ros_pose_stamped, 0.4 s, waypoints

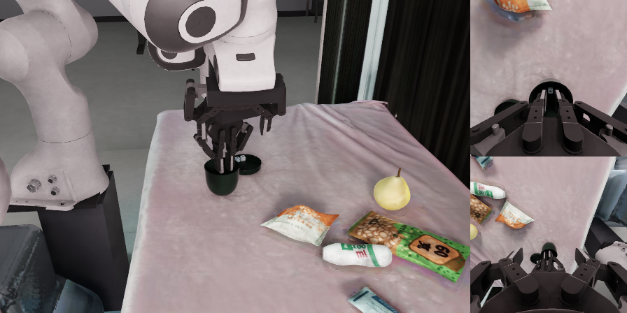R 342 -2 251, -2 38 -93, -100 -5 0, 85. L 336 197 79, 0 -1 -100, -90 -43 0, 15. Camera 302 -596 538, 6 87 -49, 100 -7 0
right_pose: {position: {x: 0.3422, y: -0.0020, z: 0.2514}, orientation: {x: -0.712, y: 0.676, z: 0.137, w: 0.133}}
right_gripper: {position: 0.0848}
left_pose: {position: {x: 0.3360, y: 0.1968, z: 0.0794}, orientation: {x: 0.844, y: -0.536, z: 0.002, w: 0.003}}
left_gripper: {position: 0.0150}

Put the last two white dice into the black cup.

right_pose: {position: {x: 0.3422, y: -0.0020, z: 0.2514}, orientation: {x: -0.711, y: 0.676, z: 0.138, w: 0.134}}
right_gripper: {position: 0.0850}
left_pose: {position: {x: 0.3484, y: 0.2484, z: 0.1024}, orientation: {x: 0.834, y: -0.551, z: 0.000, w: 0.000}}
